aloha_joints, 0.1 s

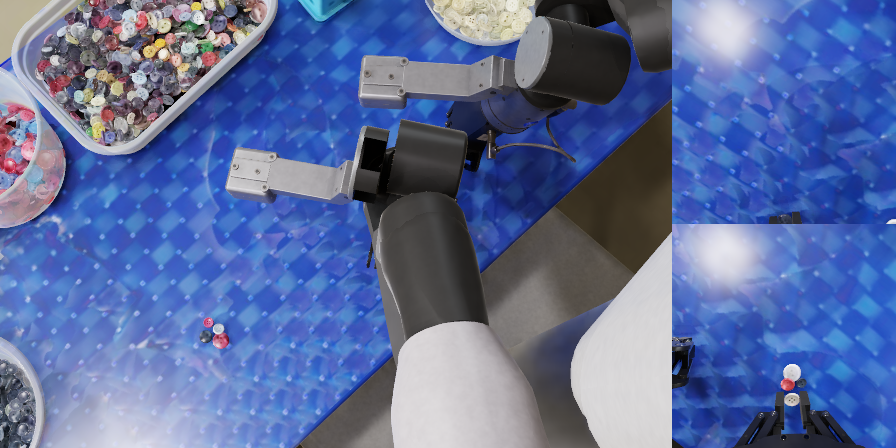R joints 3 30 -56 -83 39 43 -17, 259 -108 32, 22 15 -97, 58 -82 0, 14. L joints -2 -4 39 -63 -80 17 66, 237 15 24, -1 1 -100, 52 -85 -1, 14. Camera 140 196 953, 15 -17 -97, -73 -68 0
[-0.036, -0.076, 0.678, -1.091, -1.390, 0.300, 1.144, 0.20, 0.052, 0.517, -0.975, -1.447, 0.683, 0.757, -0.288, 0.19]

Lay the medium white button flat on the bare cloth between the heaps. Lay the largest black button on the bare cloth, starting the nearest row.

[-0.062, -0.102, 0.702, -1.016, -1.374, 0.296, 1.105, 0.09, 0.052, 0.517, -0.975, -1.447, 0.683, 0.757, -0.288, 0.08]
